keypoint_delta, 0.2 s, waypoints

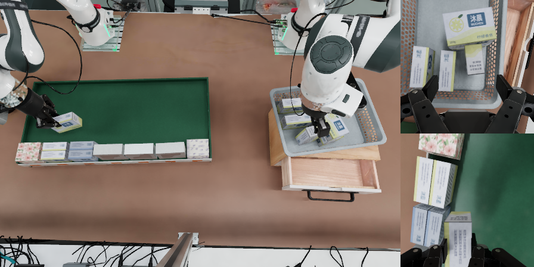R -550 848 334, 15 98 -9, -23 12 97, 34. L 352 699 278, 34 94 0, 19 -7 -98, 84. Camera 1071, 0 95 32, 100 0 0

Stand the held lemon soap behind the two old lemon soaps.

R445516473454511553478497491 L513508468511507522485493526
